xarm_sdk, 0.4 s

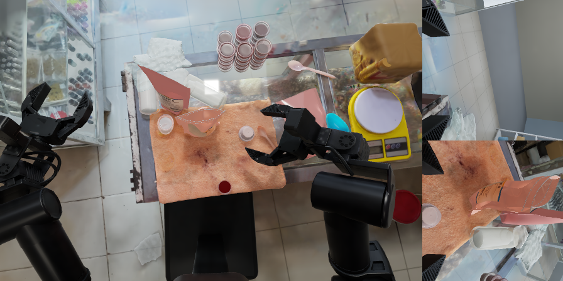R 348 -123 98, 30 64 -70, 91 -42 0, 103. L 477 349 126, 93 -23 -30, -24 -97 0, 103. Camera 243 -9 717, 13 -1 -99, -3 -100 1
right.set_servo_cartesian([347.7, -123.3, 98.5, -179.7, -45.3, 64.8])
right.set_gripper_position(850)
left.set_servo_cartesian([477.4, 349.4, 126.2, -179.1, -72.7, -14.8])
left.set_gripper_position(850)

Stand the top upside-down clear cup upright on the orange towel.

right.set_servo_cartesian([348.8, -123.6, 81.9, -180.2, -44.9, 65.2])
right.set_gripper_position(471)
